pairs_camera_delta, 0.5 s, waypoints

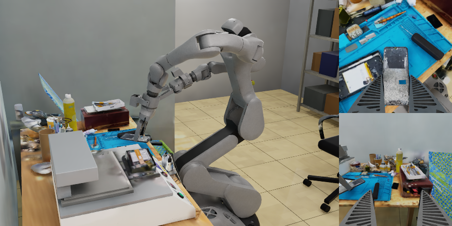R -88 -99 2128, -88 44 -18, -35 -32 88, 119. L -155 117 1860, -29 86 42, 32 -33 89, 67. Camera 814, 0 -94 -34

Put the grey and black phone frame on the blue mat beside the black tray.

L: position x=+39 y=+29 z=-71 rotation rx=-0.1 ry=+27.4 rz=+9.9 grip=-5
